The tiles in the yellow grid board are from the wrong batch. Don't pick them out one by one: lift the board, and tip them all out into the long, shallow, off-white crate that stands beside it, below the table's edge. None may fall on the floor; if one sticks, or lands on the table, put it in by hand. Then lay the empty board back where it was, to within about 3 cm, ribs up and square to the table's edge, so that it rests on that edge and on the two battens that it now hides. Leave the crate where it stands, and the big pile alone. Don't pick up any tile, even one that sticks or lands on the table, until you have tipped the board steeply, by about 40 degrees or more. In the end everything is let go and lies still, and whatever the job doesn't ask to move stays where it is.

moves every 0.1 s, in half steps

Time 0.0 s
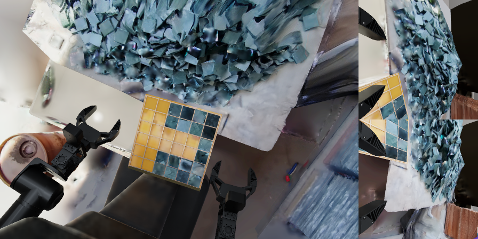C584 R529706219521558579597497477094e498621103 L419706264540557572586502450095e360622158

L502504496496502496500
L504508494490504495500
L501514488481508491495e464494529
L507514485475510486495e456494537
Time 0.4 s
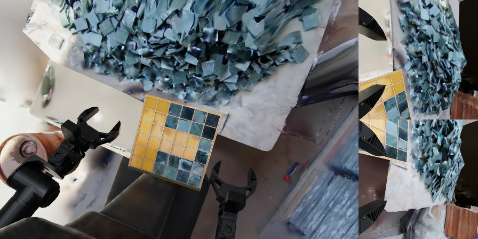C584 R529706219521558579597497477094e498621103 L420709261547561564584491447093e356622161

L509520483473512484492
L509518483473512482494
L503520484473512484493
L501522484471510484495
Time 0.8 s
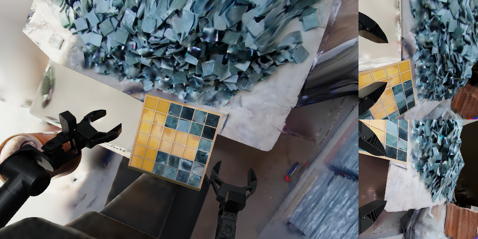C584 R529706219521558579597497477094e498621103 L423713256560566545577468444085e352622167

L503522484471510484493
L503522486473512484495
L505522486471512484493
L503522486471510484495
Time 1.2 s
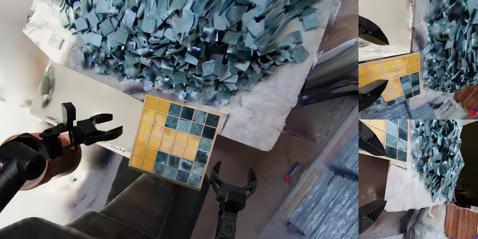C584 R529706219521558579597497477094e498621103 L424717252572565525567447448077e350625176

L505522486473510484493
L505524482471512484495
L505530482471512484492
L505534486471512484494
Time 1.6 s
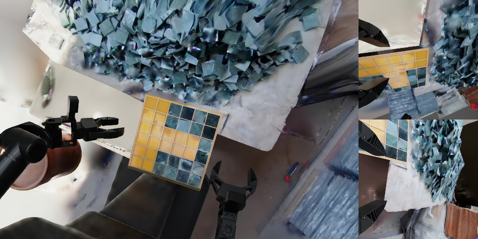C584 R529706219521558579597497477094e498621103 L426722248581558506554428456070e350629187

L507540483471512484491
L505538488475510486494
L501530492481506491500
L501526492485504493494
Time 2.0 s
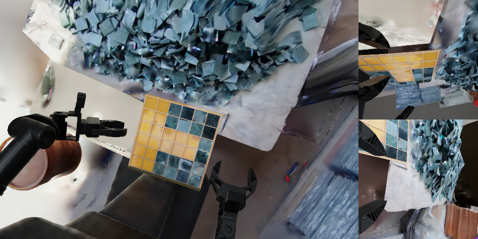C584 R529706219521558579597497477094e498621103 L426728245586549492544417466062e355633199

L503522492485506493495
L505520492488504495500
L506516498492504495500
L505514492492504495500
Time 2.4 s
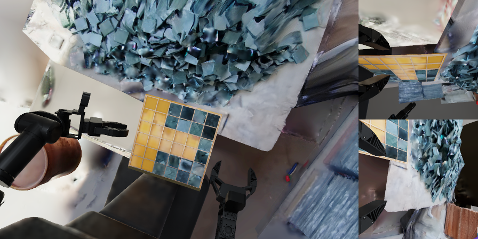C584 R529706219521558579597497477094e498621103 L427732243588544485539412472058e360635205

L504510498494502496500
L504510498494502496500
L504512498494502496500
L504512498494502496500
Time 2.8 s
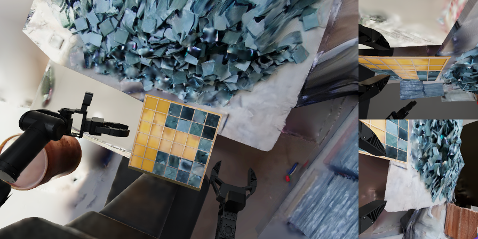C584 R529706219521558579597497477094e498621103 L427734242589541481536410476058e363636209

L504506498
hold
hold
hold
L512504497
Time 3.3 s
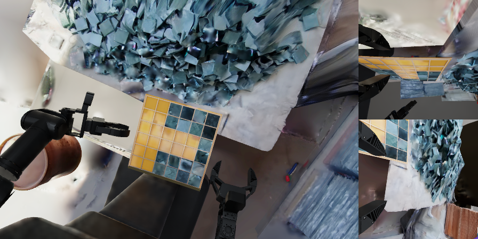C584 R529706219521558579597497477094e498621103 L428734242589541481536410476058e365637210

L520508497
L536512494500502500493
L543516491500502500493
L547516491500500498493
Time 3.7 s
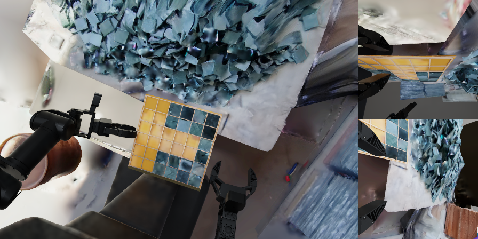C584 R529706219521558579597497477094e498621103 L434737241589540480536410476053e369639211

L537518491
L524512494
L518508497
L516508497
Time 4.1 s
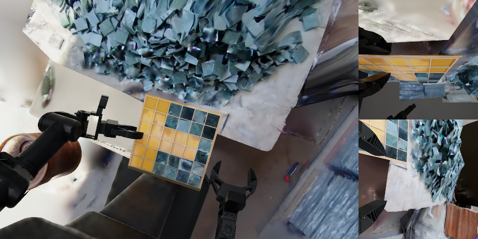C584 R529706219521558579597497477094e498621103 L440739239589540480535409476050e374640212

L518508497
L516508497
L512506499
L512506497
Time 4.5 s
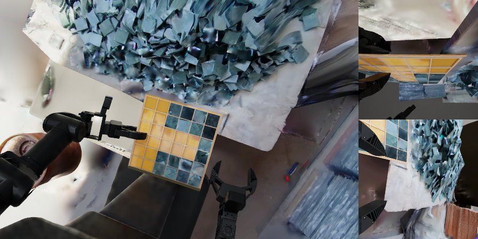C584 R529706219521558579597497477094e498621103 L443741238589540480535409476050e377641212

L512506497
L512506497
L506504500500500502460
L502502500500500502460
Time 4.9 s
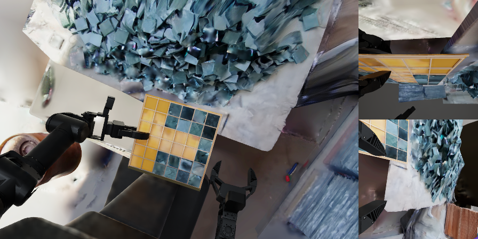C584 R529706219521558579597497477094e498621103 L445741238589540480535410476034e378641212

L500500500500500500460
L498504498500500502473
L498504498500500502473
L498502500500500502473
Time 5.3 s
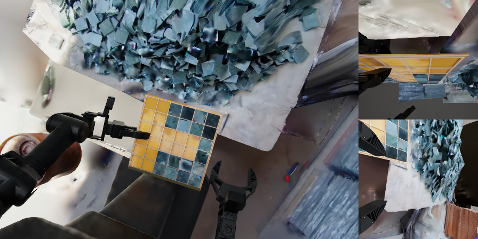C584 R529706219521558579597497477094e498621103 L445741238589540480535410476028e378641212

L498502500
L498502500
L498504500
L498504500
L498502500
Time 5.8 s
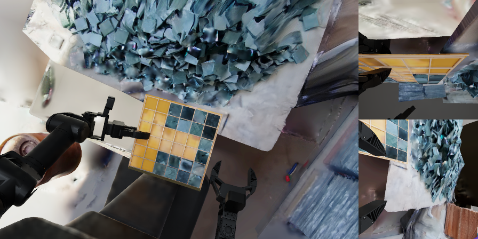C584 R529706219521558579597497477094e498621103 L445741238589540480535410476028e378641212

hold
hold
hold
hold
L492500501
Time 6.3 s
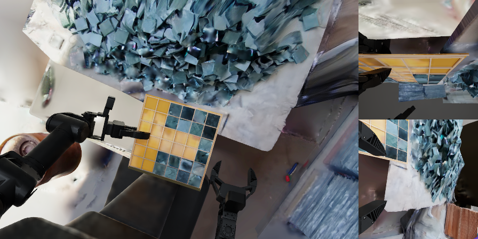C584 R529706219521558579597497477094e498621103 L445741238589540480535410476028e378641212

L486496503
L480482505
L474468506500502500490
L500500500500500500490
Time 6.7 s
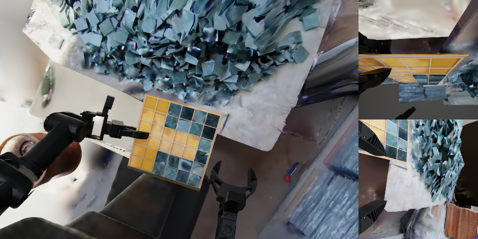C584 R529706219521558579597497477094e498621103 L445741238589542480537410476028e376641211

L500500500500500500490
L502502498
L504504498
L502504498e504500504
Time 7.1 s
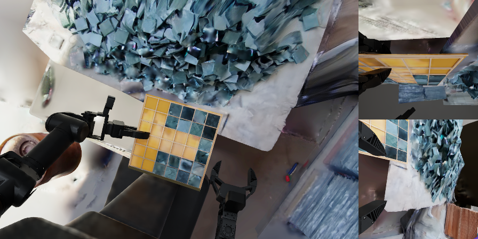C584 R529706219521558579597497477094e498621103 L445742239589542480537410476029e378641212

hold
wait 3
L498502498
L492502501
L478500504500500498490
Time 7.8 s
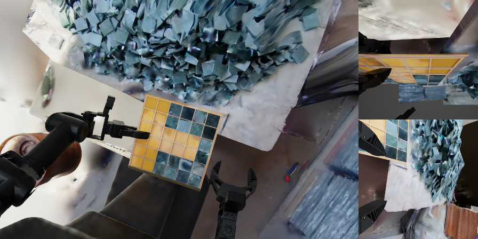C584 R529706219521558579597497477094e498621103 L445742239589542480537410476029e378641212

L464500506
L453496511
L449492516
L459474513500502500490
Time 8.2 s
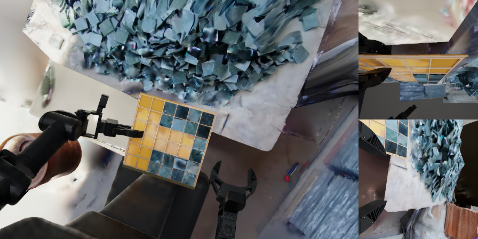C584 R529706219521558579597497477094e498621103 L438740240589541479536410476026e373640213

L472460508
L486438505500504500490
L494424500500504500477
L502412500502506498479
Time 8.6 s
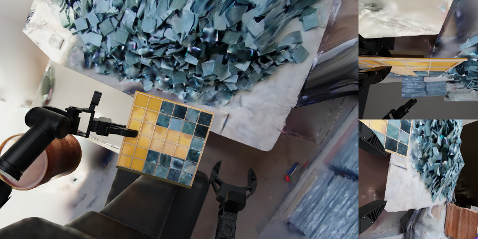C584 R529706219521558579597497477094e498621103 L436728240588542477536410475017e362636207

L510408497500506498482
L518404497500504502485
L522402496502504506488
L530402494507502516490
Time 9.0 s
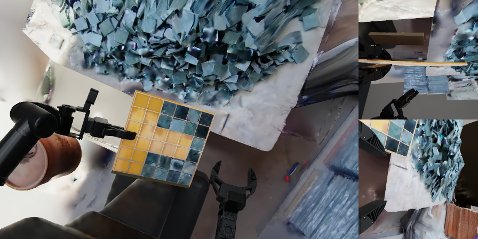C584 R529706219521558579597497477094e498621103 L440710239584547475541413474008e356633201

L534406494512502525493
L542410493512502529493
L546412493512500531493
L552414492512500529493e550524501
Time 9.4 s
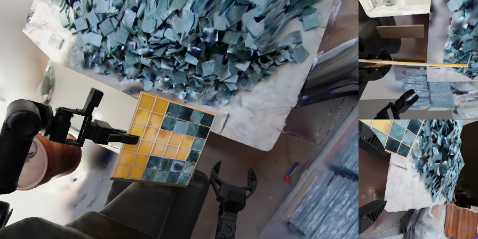C584 R529706219521558579597497477094e498621103 L446696236572566478559426468007e362637194

L555408490512500533493
L554392492512500533493e470486556
L550378493510500535493e455476575
L528368492506500532493e444466588
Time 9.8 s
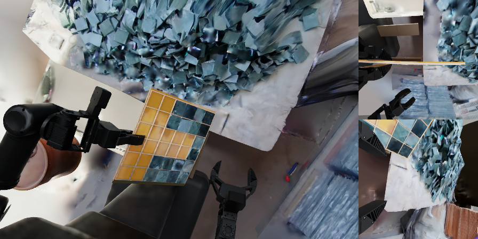C584 R529706219521558579597497477094e498621103 L453683238561578485570439464006e360635200

L509368483500502526494e442458594
L501400482499504516495e453460579
L511434487500506500494
L519460491497504492493
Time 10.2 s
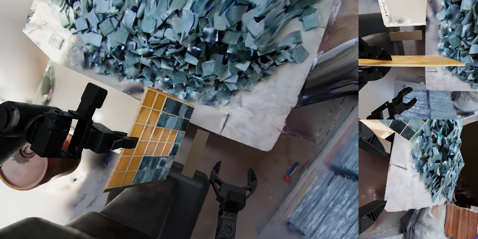C584 R529706219521558579597497477094e498621103 L452669237549586486578449462008e352629213

L518474493497502492493e495492514
L514484493498500494493e495494508
L516484493497500492494
L516482493497500492494
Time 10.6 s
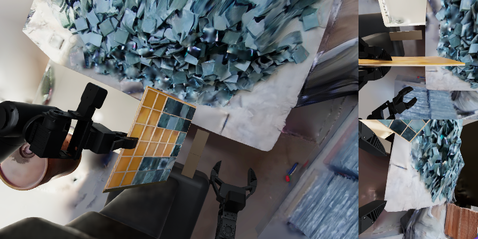C584 R529706219521558579597497477094e498621103 L452668237549586486578450462007e352629214

L516482493497502492494
L512488495498500494494
L508494497
L504496498
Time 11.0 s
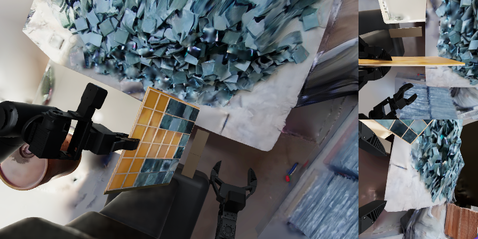C584 R529706219521558579597497477094e498621103 L454667236551585485576447463007e352629214

hold
hold
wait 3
L490496505498498500494
L483494509498494500494
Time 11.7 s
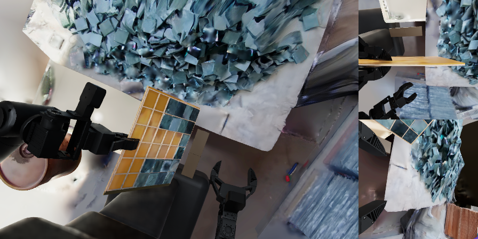C584 R529706219521558579597497477094e498621103 L453666237552584485576446464007e350627214

L459490521496484502494
L442486528494478504494e432440499
L432486529494474504494e421428489
L428486525496474506494
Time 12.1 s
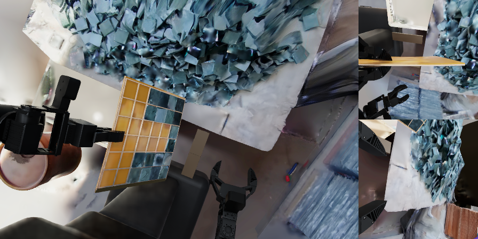C584 R529706219521558579597497477094e498621103 L444663242553584489581446477007e340619212

L441492514496478504494
L440494508496476502494
L432494503496468502494
L450498501498476504494
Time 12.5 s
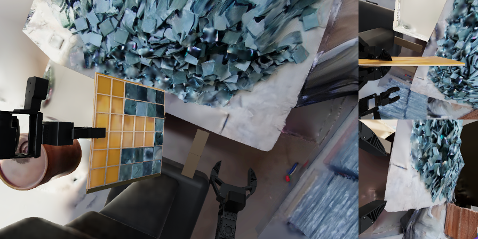C584 R529706219521558579597497477094e498621103 L430661244553585498585447497007e334613196

L448502496498476504494e492478418
L435502492500468502494e502476388
L451504493500478502494
L449504490498478504494
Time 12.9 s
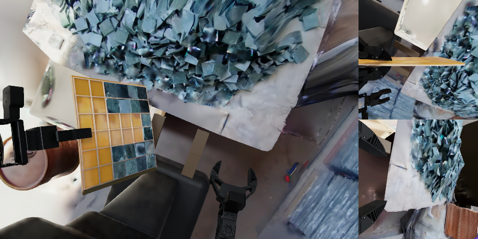C584 R529706219521558579597497477094e498621103 L420661244552585508584448512007e335609178

L441500488500470502494
L427508487500462504494
L427512487498462504494
L433514485496464502494
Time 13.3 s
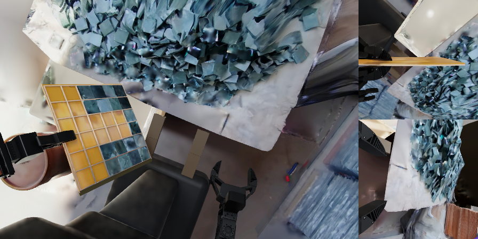C584 R529706219521558579597497477094e498621103 L407662242547586521578449535007e343604157

L435516484498464504494
L435518484498464504494
L437518484496464504494e530442442
L437522486496464504494e515436455
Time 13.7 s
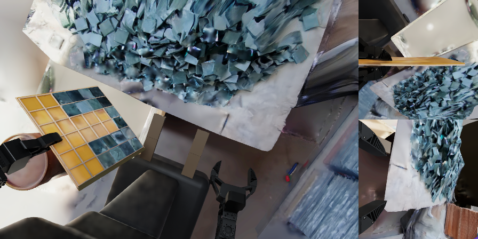C584 R529706219521558579597497477094e498621103 L394665240538587532567450555007e352597143

L435526484494464506494
L437536490490464507494
L440544502490466507494e494484498
L464532502492480505494e469474510
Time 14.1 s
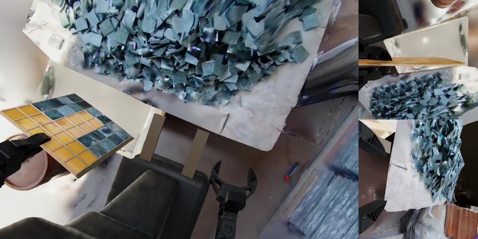C584 R529706219521558579597497477094e498621103 L381672240525590536552456573007e355593138

L474536502490488505494
L468550508486484507494
L461550515489482509494e464516535
L469550522485484509494e449520552
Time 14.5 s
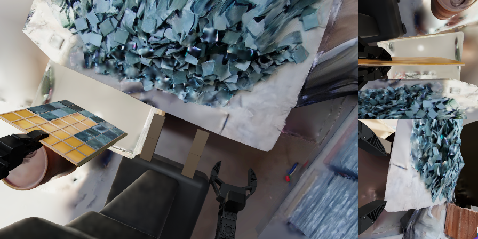C584 R529706219521558579597497477094e498621103 L375679242518593533545463581006e351594142

L480558523479488512494
L483548517485490509494
L492544531483494511494
L499554536473496514494e469570598
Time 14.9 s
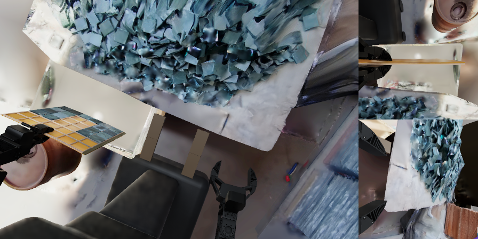C584 R529706219521558579597497477094e498621103 L372691246508598517539481590006e345606156

L507552548471498516495e465572625
L515544549471502516495
L520536551471504514495
L514526551475502514495e487536633
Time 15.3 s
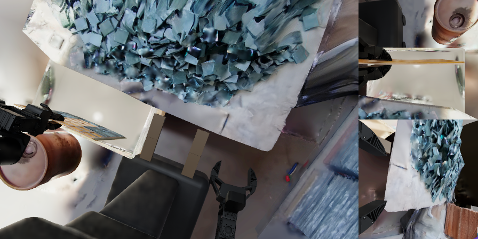C584 R529706219521558579597497477094e498621103 L375700254500600496538504592006e342619180

L507512538485502509495e477504598
L500506530487504511495
L500508524483502511495
L502508530487502509495
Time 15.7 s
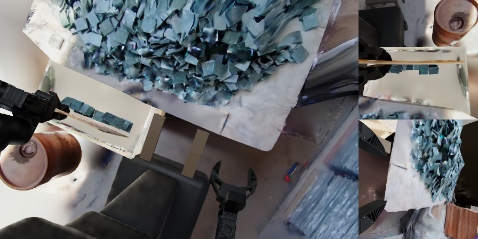C584 R529706219521558579597497477094e498621103 L378701261496599486539515591006e339619198

L493506519491502509495
L493506511493502509495e490480557
L493504511493502509495e492480557
L489502515491502509495
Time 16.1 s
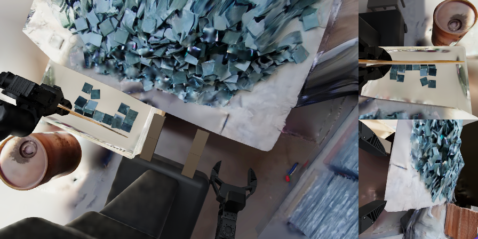C584 R529706219521558579597497477094e498621103 L379702263494598481539520590006e337616209

L491504513491500509495
L489504511495500508495
L489502509494502506495
L488502507492502507495e499482540
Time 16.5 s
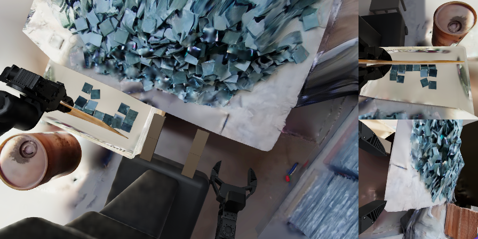C584 R529706219521558579597497477094e498621103 L381703266492597476538525589006e338616215

L486500507494502506495e496484532
L482498505498500506495
L484500499
L484500497498500506495
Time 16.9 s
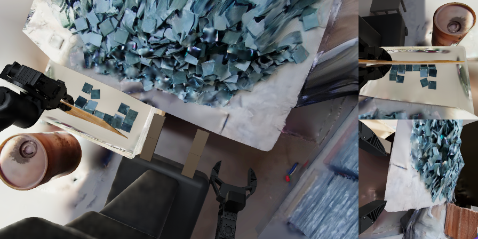C584 R529706219521558579597497477094e498621103 L381703267492597476538526589006e338614219

L484500497498502506495
L486500499
L490500501
L494500500
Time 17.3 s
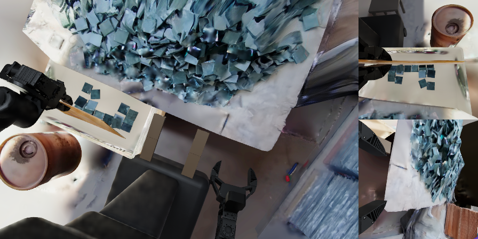C584 R529706219521558579597497477094e498621103 L379703266490596475538527589006e338614219

L496500498
hold
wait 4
L496498494504500498495
L493496486508500497495
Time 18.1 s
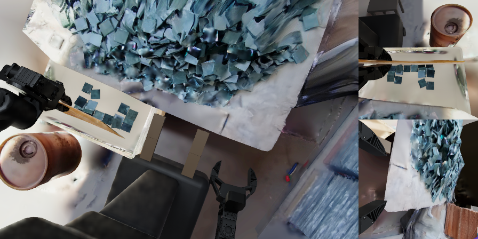C584 R529706219521558579597497477094e498621103 L379703266489597476539526588006e337613218

L488490469516498493495
L483488457521498490495e442414476
L476480440525500488495e436392468
L473476436529502488495
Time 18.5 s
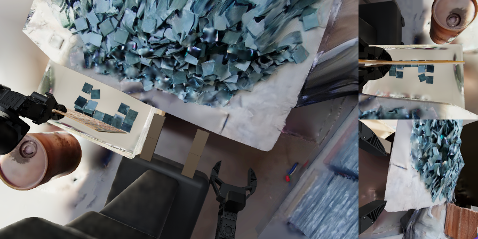C584 R529706219521558579597497477094e498621103 L376700259498600496540505592006e326597210

L480484447518500493495
L476478450518498493495
L479464453531498488495
L476456442533498486495
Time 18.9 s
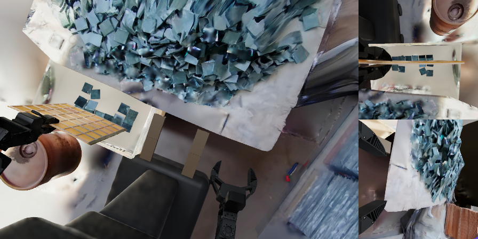C584 R529706219521558579597497477094e498621103 L373695252504599512540487591006e322588192

L474456440531498486495
L476456450531502486495
L481458451529504486495
L491464459527508486495
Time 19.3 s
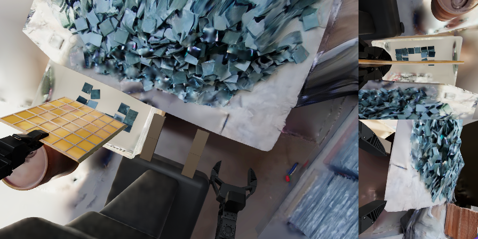C584 R529706219521558579597497477094e498621103 L370685241518591537539459582006e327571165

L499470462527512486495
L508476467525518486495
L510480469523520486495
L516482477523522486495e511482485
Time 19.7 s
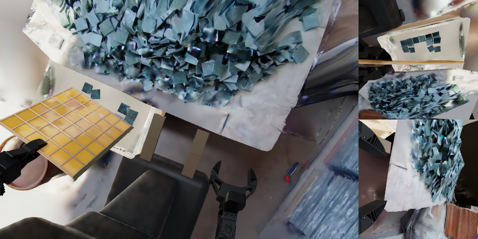C584 R529706219521558579597497477094e498621103 L373680235534580550545440566006e331561159

L521486481521522487495e505494492
L532492492517524485495
L540494499515528485495
L551496510515532485495
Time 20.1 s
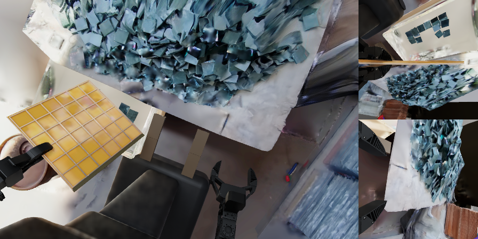C584 R529706219521558579597497477094e498621103 L380679233552569550549428549006e329563162

L555498516513532485495
L557498518511534485495
L557498518511534485495
L560500520511534485495
